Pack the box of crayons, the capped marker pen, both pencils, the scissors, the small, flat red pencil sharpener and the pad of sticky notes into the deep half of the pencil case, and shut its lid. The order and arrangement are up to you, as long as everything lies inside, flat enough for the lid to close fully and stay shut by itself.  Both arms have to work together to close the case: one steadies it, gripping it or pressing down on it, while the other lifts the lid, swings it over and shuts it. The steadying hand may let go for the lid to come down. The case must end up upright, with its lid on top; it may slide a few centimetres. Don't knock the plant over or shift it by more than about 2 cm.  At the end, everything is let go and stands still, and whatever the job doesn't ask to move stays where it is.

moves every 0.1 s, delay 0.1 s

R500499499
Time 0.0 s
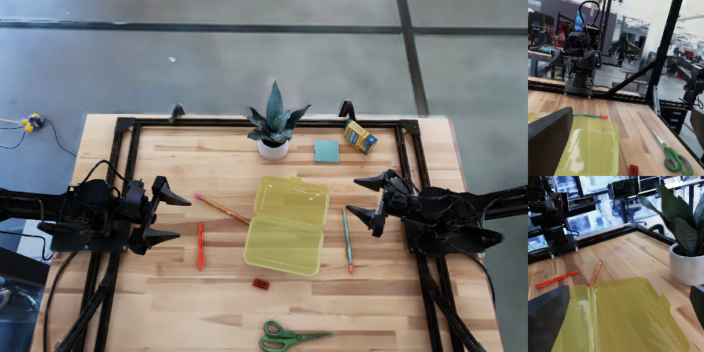C565 R557717339407517533536519591081 L457703315599495485485482403080

R498499497500499498500
R496497494499497497500
R494495491498496495500
R491494487498495494500
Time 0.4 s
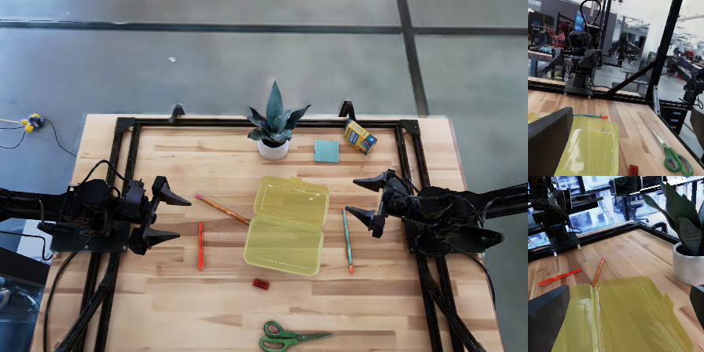C565 R556716337407519531534519592081 L457703315599495485485482403080

R488492484498494493500
R486491481498494491500
R483491478498493490500
R480492473498492489500
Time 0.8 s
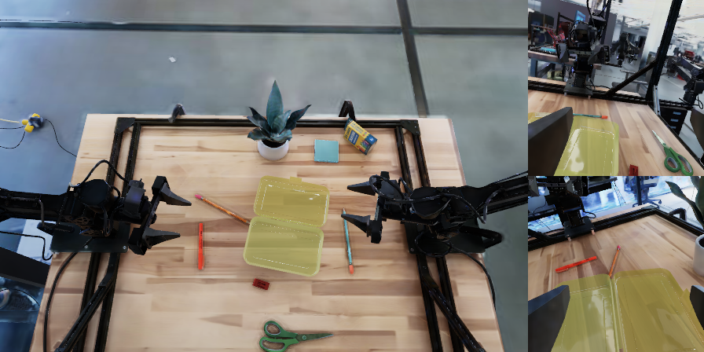C565 R551713331407530522529519594081 L457703315599495485485482403080

R477494470498492489500
R475496466499491488500
R474500463499491487500
R473503460499492487500
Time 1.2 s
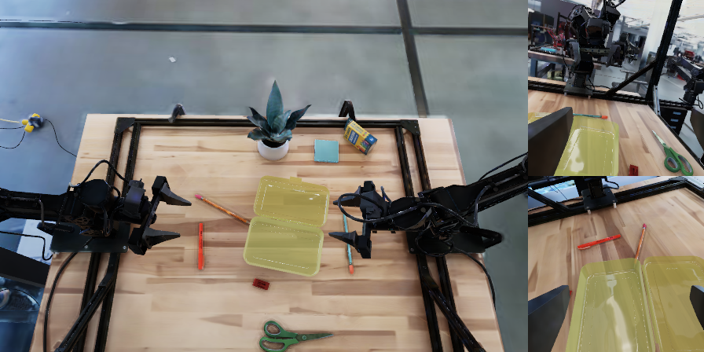C565 R542712318412547511521516597081 L457703315599495485485482403080

R473507456500492487500
R474512453501492486500
R475517450501492486500
R477521449501493487500
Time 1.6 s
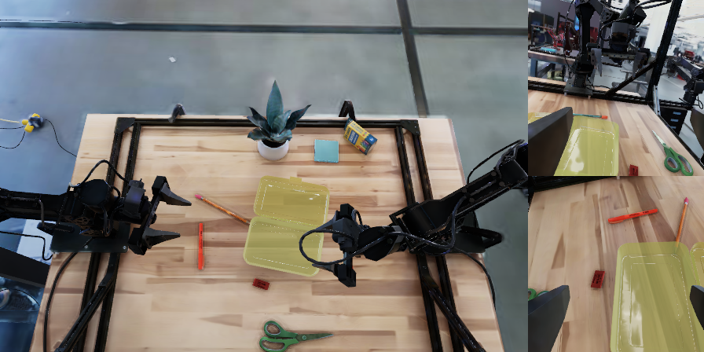C565 R531716300422563502512513598081 L457703315599495485485482403080

R481526449502493487500
R485528450502493487500
R488531451503494488500
R492532453503494489500
